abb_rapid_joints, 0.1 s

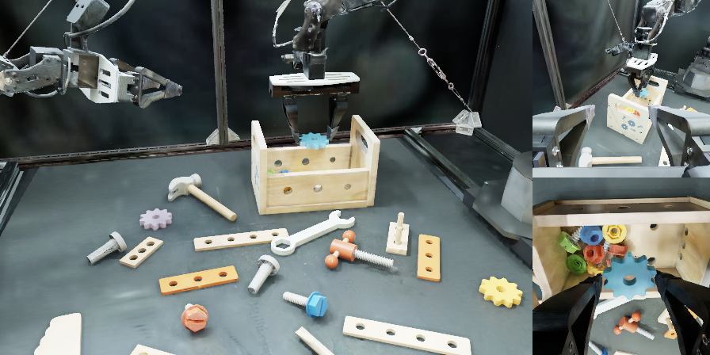R joints -33 10 11 1 68 61, 204 -140 113, 0 0 -100, -7 -100 0, 51. L joints 26 -23 58 1 -23 -6, 168 112 236, 41 -89 -22, -90 -43 8, 61. Camera -589 108 469, 87 -18 -47, -20 -98 0
T_ROB_R: MoveAbsJ [-32.9,9.9,11.3,0.6,67.6,61.2], vmax, fine, tool0;
T_ROB_R: g_MoveTo 51.1;
T_ROB_L: MoveAbsJ [25.5,-23.0,58.3,1.2,-23.2,-6.1], vmax, fine, tool0;
T_ROB_L: g_MoveTo 61.2;

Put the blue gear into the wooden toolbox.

T_ROB_R: MoveAbsJ [-33.0,10.6,12.7,0.7,66.5,61.2], vmax, fine, tool0;
T_ROB_R: g_MoveTo 36.3;
